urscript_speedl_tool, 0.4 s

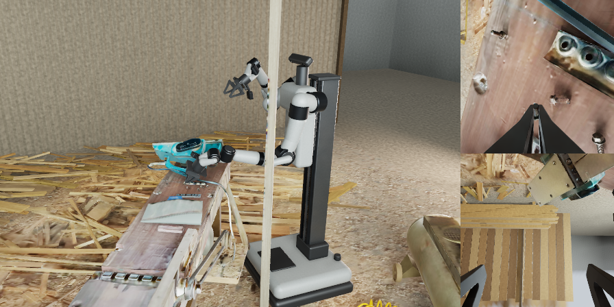R -10 446 2144, -75 60 -26, 34 2 -94, 89. L -201 772 1744, -55 80 22, 82 49 29, 4. Camera 818, 0 34 94, 100 0 0

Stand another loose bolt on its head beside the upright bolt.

speedl(in_tool([0.000, 0.000, 0.000, 0.00, 0.00, 0.00]), a=5) # right
rq_move(2) # right
speedl(in_tool([0.001, -0.059, 0.034, 0.28, 0.33, -0.57]), a=5) # left
rq_move(255) # left
